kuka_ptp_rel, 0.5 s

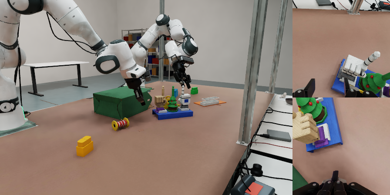R joints 10 30 32 -120 -3 166 2, 482 -49 102, 12 41 -91, 61 -75 -25, 0. L joints 53 41 -67 -129 110 164 -89, 579 279 152, 56 -35 -75, -28 -93 22, 54. Camera 1120 -907 397, -57 79 -24, 81 58 0

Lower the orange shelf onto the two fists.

R: PTP_REL {A1 -6.10, A2 -2.96, A3 1.86, A4 0.08, A5 3.16, A6 -10.98, A7 -3.50}
R: GRIP(40.4)
L: PTP_REL {A1 4.12, A2 0.37, A3 -2.55, A4 0.00, A5 -29.19, A6 -7.41, A7 12.83}
L: GRIP(54.4)
